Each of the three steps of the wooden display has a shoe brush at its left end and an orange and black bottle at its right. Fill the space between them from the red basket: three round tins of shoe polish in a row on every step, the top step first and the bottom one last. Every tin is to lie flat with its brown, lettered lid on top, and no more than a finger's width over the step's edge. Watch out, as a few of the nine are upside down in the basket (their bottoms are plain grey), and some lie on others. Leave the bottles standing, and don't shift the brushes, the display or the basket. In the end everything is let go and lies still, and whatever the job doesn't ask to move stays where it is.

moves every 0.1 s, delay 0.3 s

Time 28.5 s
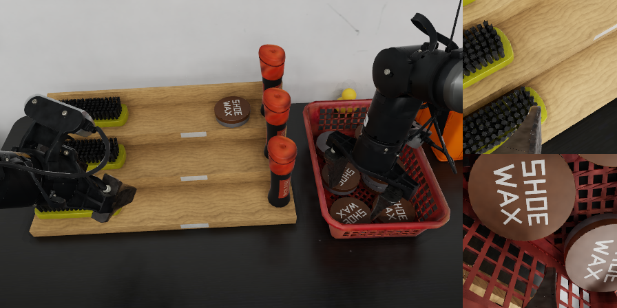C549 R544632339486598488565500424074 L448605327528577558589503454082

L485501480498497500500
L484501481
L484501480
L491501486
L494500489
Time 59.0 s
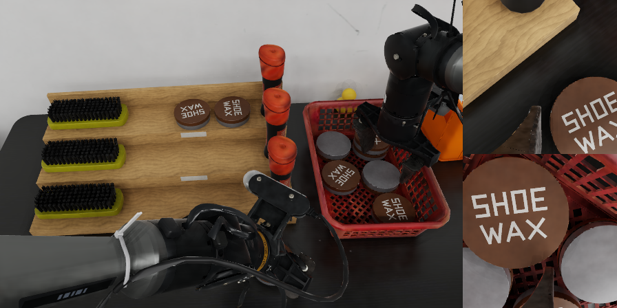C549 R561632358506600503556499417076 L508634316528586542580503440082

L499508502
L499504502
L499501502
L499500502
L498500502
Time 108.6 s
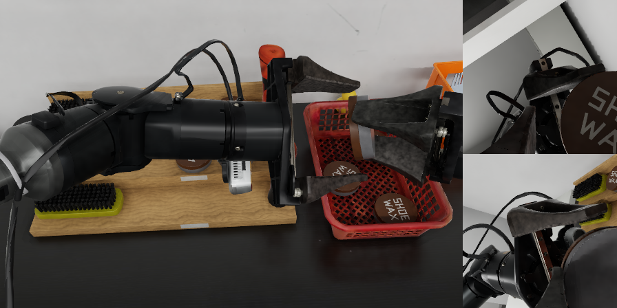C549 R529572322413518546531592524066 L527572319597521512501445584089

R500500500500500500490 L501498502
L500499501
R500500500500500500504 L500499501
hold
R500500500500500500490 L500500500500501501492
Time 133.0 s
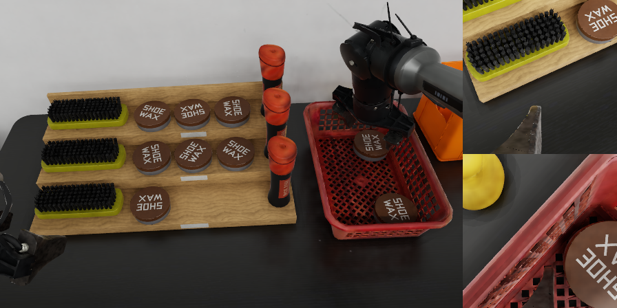C549 R559632376523594523570500429076 L433603309524577559592502461082

R501499498
R501499498
hold
hold
hold
hold
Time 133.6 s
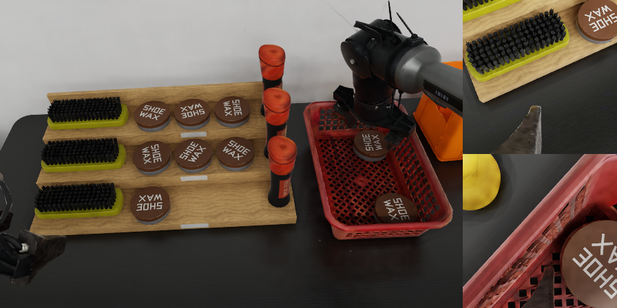C549 R559632376524595522569499428076 L433603309524577559592502461082

R502506500
R503512500
R503513500
R502510500
R501507501
R500505501
R500504501
R500508501
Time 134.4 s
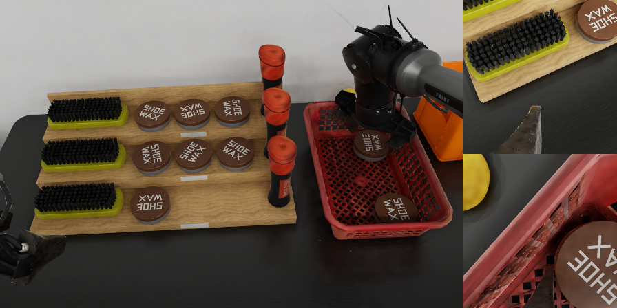C549 R560634375524595521569499427076 L433603309524577559592502461082

R501511501
R501512500
R501511500
R501510501
R501510502
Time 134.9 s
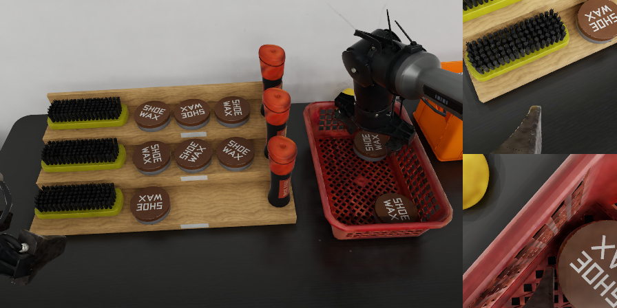C549 R560637375523595521569499427076 L433603309524577559592502461082

R501511501
R501508501
R501505501
R501503501
R501502501
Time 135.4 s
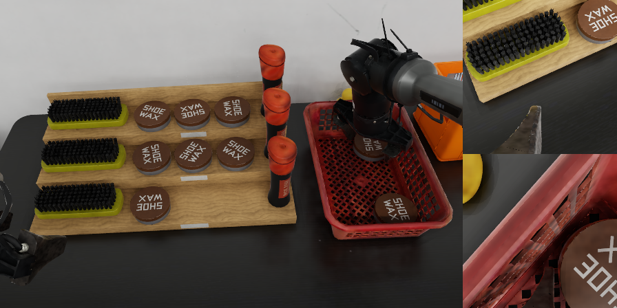C549 R560640375523595521568499427076 L433603309524577559592502461082

R501502501
R501502501
hold
hold
R500501500500500500483
R500500500500500500483
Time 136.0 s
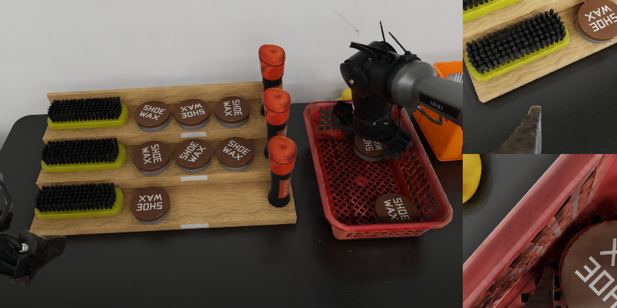C549 R560640375524595521569499427076 L433603309524577559592502461082

R500500500499500500491
R500500499499500500493
R500500499500500500493
R500500500500500500493
R500488498500498500490
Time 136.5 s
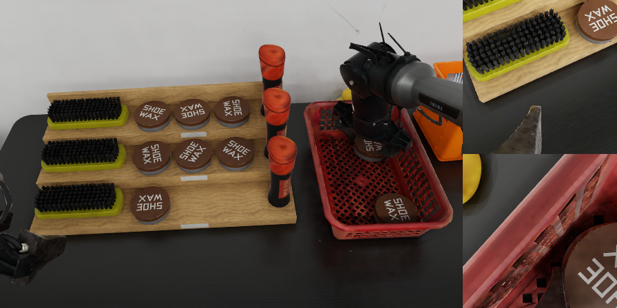C549 R560640375524595521569499428066 L433603309524577559592502461082

R499477496499495500490
R495470487500488500490
R492465478501482500504
R487466472501478500500
R482471471502476500490
R479475469502475500490
R478477468502476501504
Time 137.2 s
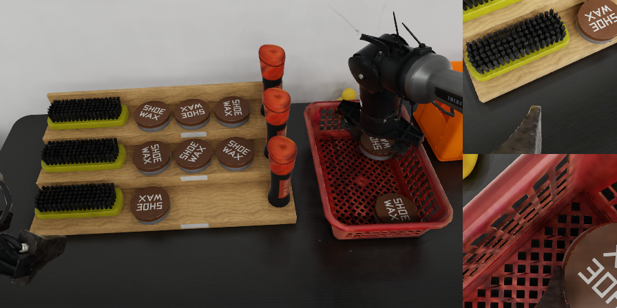C549 R560632368521595523581496441066 L433603309524577559592502461082

R477478468503476501500
R477478468503477501490
R475479468503477502490
R474480468502478502504
R472482469502479502500
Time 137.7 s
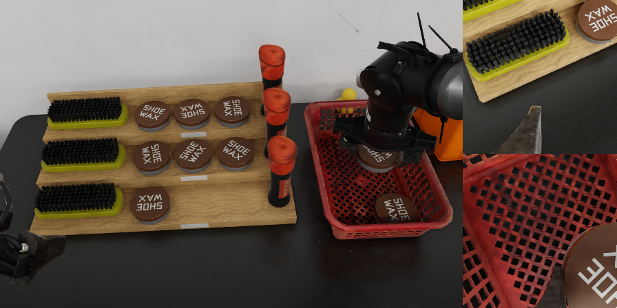C549 R553624354513595529595495471066 L433603309524577559592502461082

R471483469502479502490
R469484469502480502490
R468485470502480502504
R466486471502481502500
R465487473502481502490
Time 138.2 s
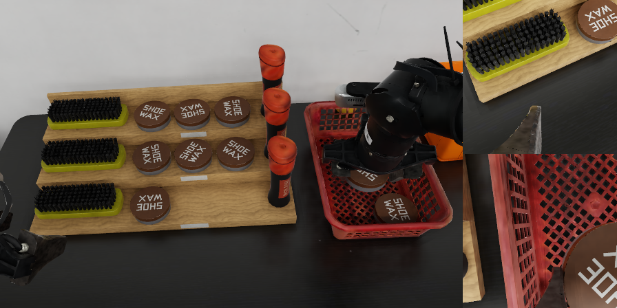C549 R543619340504595531600496499066 L433603309524577559592502461082

R463488475501482502490
R461489476501482503504
R460491479501483503500
R458491481501484503490
R456492486501485503490
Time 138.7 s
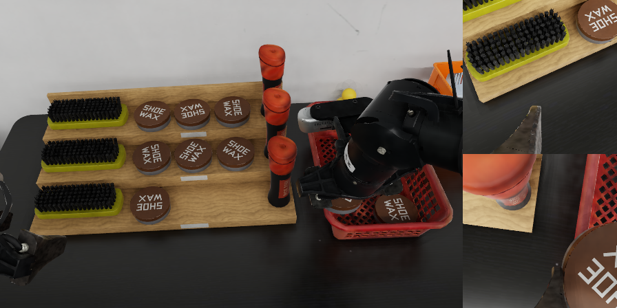C549 R531617331497595531598496522066 L433603309524577559592502461082

R454494490501485503504
R454497494500485502500
R454499496499485502490
R455499499499486502490
R455500500499486502504
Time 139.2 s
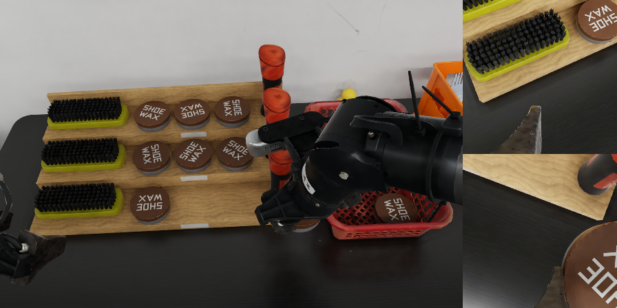C549 R514616325489595530591498542066 L433603309524577559592502461082

R456501502499486502500
R456501504499486501490
R470499502500491501490
R473498502500492501504
R474498502499492502500
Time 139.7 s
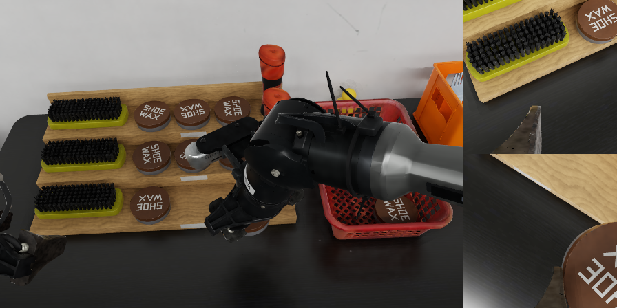C549 R495619326483595525580499560066 L433603309524577559592502461082

R472498503499492502490
R480497501499494502490
R483496500500495502504
R484495500500495502500
R484495501500495502490
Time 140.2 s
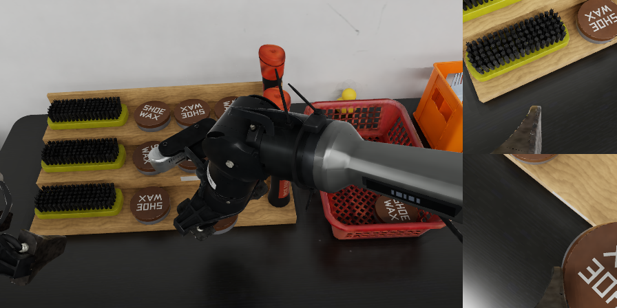C549 R487621327481596522575500566066 L433603309524577559592502461082

R485495500500496502490
R486495499500496502504
R486495499500496502500
R486495499500496502490
R487494499500496502490
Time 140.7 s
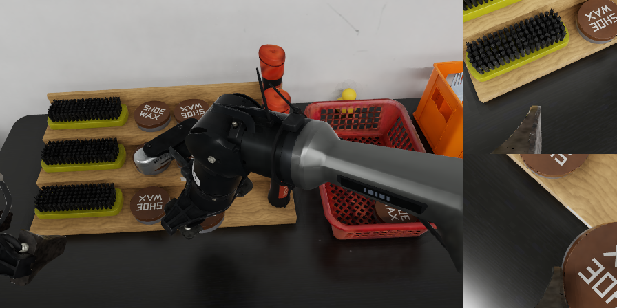C549 R483622329480596521572500569066 L433603309524577559592502461082

R490494499500497502504
R493493498
R495493497500499502490
R495493497
R495493497500499502504
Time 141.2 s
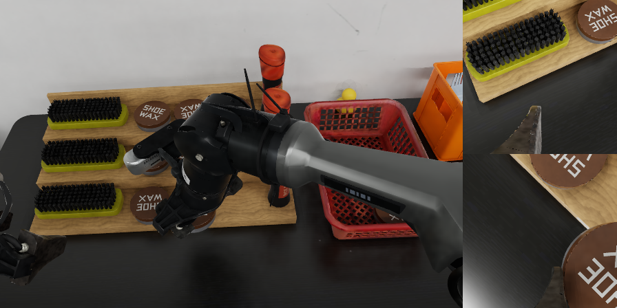C549 R480623329479596520570500572066 L433603309524577559592502461082

R495493498
R496493498500499502490
R497495498
R499497499500500500504
R499497500
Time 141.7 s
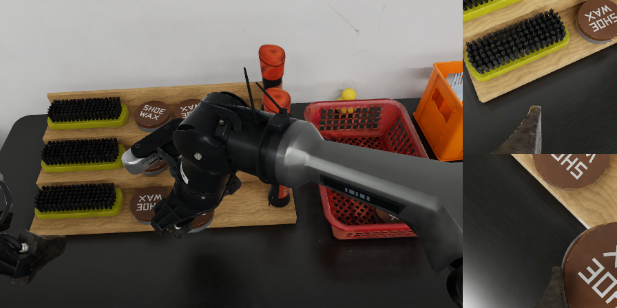C549 R479622329478596520569501572066 L433603309524577559592502461082

R500497500500500500490
hold
R501500500500500500504
R501501501
R499506510500500500490
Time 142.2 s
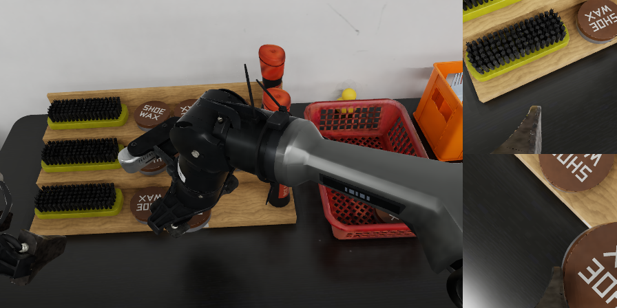C549 R479621328478595519569501572066 L433603309524577559592502461082

R498512520
R497518528500500500504
R499523533
R500524533500500499490
R501524531
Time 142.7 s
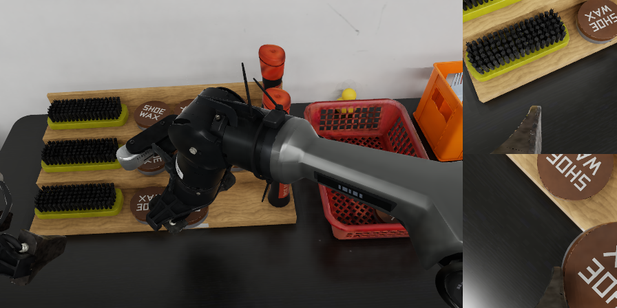C549 R477623332477595520568502573066 L433603309524577559592502461082

R501523520499500500504
R502523510
R500520504500501500490
R499517502
R500513502500500500504
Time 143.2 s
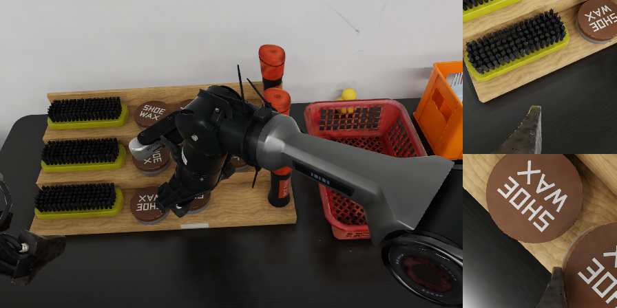C549 R478632342478596519569502573066 L433603309524577559592502461082

R501510502
R500507502500501500490
R500506501
R500506501500501501504
R500506502
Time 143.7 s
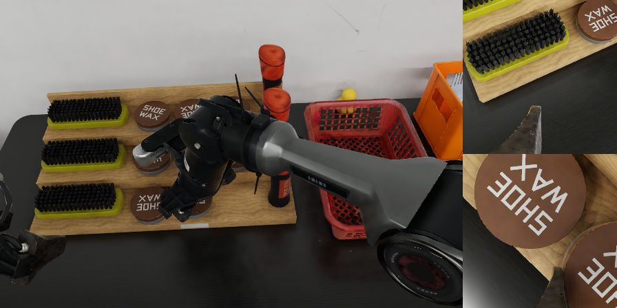C549 R477635343478596519569502573066 L433603309524577559592502461082

R500504501500500500514
R500502501500500500510
R500501500500500500505
hold
hold
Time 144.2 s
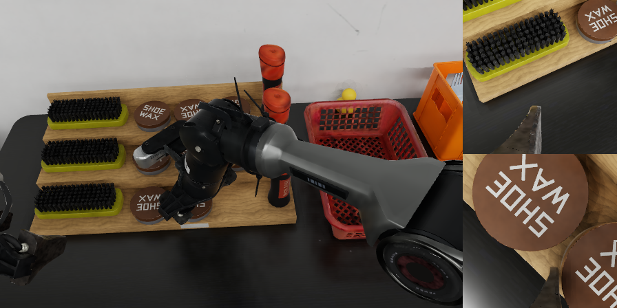C549 R477636343477595519569502573076 L433603309524577559592502461082

hold
R501489499
R501477499
R505468491
R509463483
R515464476
R518468472499502500500
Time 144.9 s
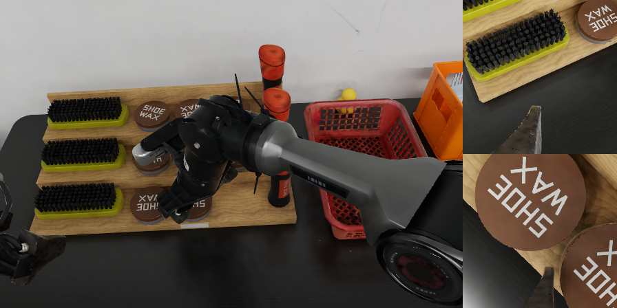C549 R478631342477595519569502573076 L433603309524577559592502461082

R522473472499503500500
R525475475499504501500
R529477479499505501500
R531477482500505502500
R534479485500505502500
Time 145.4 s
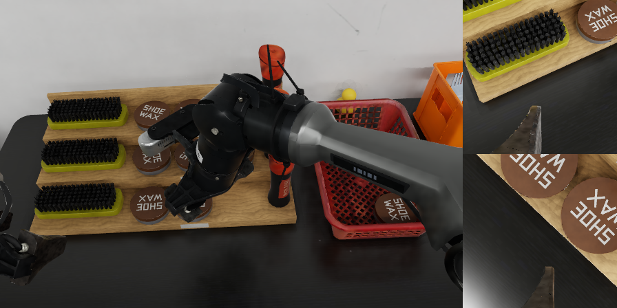C549 R486620333477596518571503570076 L433603309524577559592502461082

R537481489500505501500
R539484492499506501500
R540487494499505501500
R542490496498504501500
R542492499498503500500
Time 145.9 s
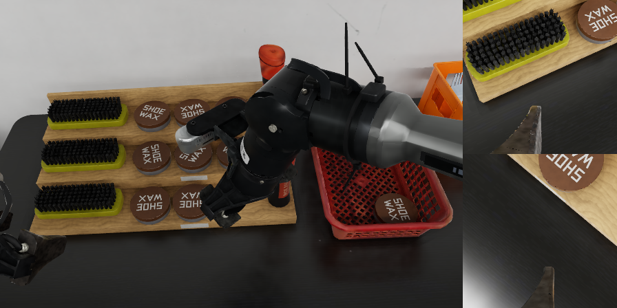C549 R500612327478596519575504565076 L433603309524577559592502461082

R542494501498502499500
R542496502498501498500
R543499503497500497500
R544501503496499496500
R544503504495497495500
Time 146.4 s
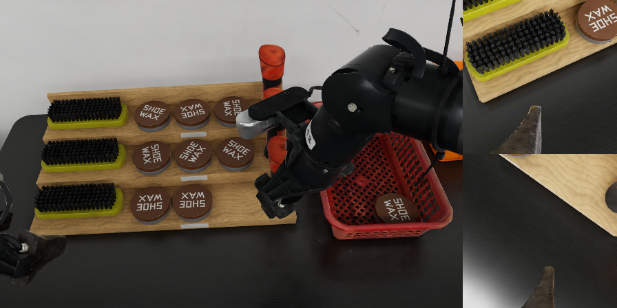C549 R517610328479596518580506560076 L433603309524577559592502461082

R544505504495496495500
R542508505494495494500
R541510506494495494500
R540514507493493492500
R539519508491491491500
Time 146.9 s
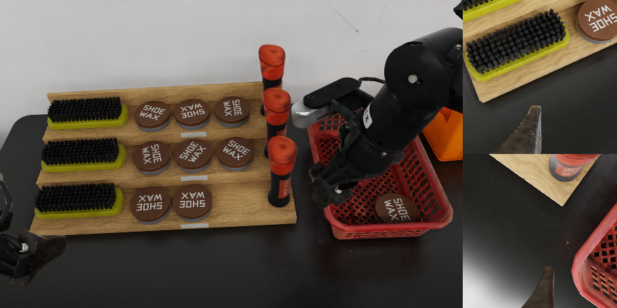C549 R534611332484598513579505561076 L433603309524577559592502461082

R537520509491491491500
R533522510491490491500
R529522510492490491500
R525522508493490491500
R521518506494491492500
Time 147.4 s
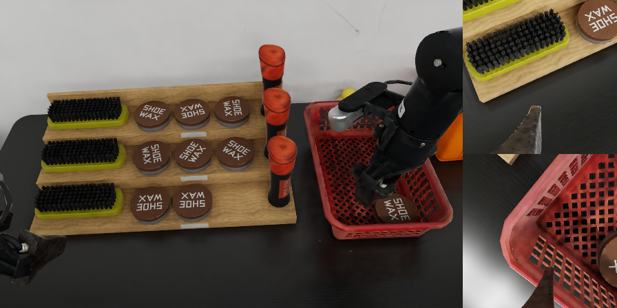C549 R549618337492600502574504568076 L433603309524577559592502461082

R515510503496494495500
R510509502496495496500
R507510501496495496500
R506511500496495496500
R506510499496496496500
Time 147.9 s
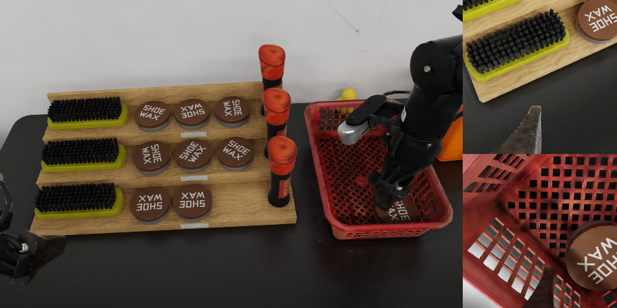C549 R556626340500600496567503575076 L433603309524577559592502461082

R505508499497496496500
R504507500497496497500
R504507500497496497500
R503507500498496497500
R502504500498497497500
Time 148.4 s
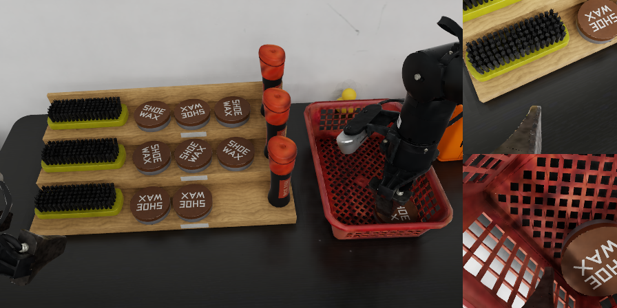C549 R557631340504600492564503577076 L433603309524577559592502461082

R502501500
hold
hold
hold
R502507499
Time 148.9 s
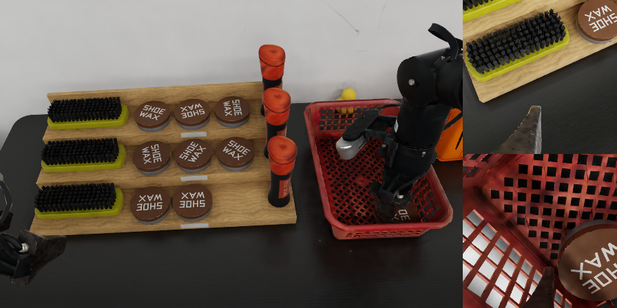C549 R558632340506599491563503578076 L433603309524577559592502461082

R502514498
R502519498
R501521498
R501520498
R501518498
R501512498
